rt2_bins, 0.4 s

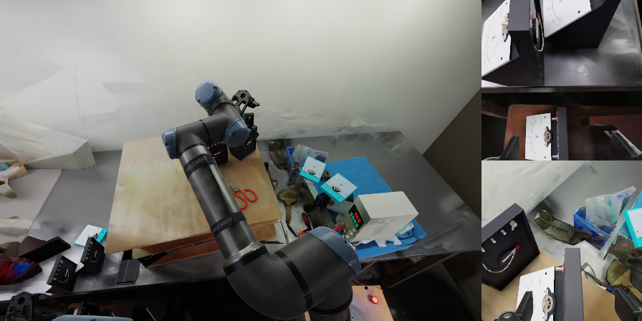R 822 -96 415, 37 -43 -82, -77 -64 -1, 79. L 342 614 75, 42 1 -91, 0 -100 -1, 88. Camera 144 5 1002, 67 -7 -74, -11 -99 0

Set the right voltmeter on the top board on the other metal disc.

0 128 127 129 129 128 128 225 128 128 128 128 128 128 0
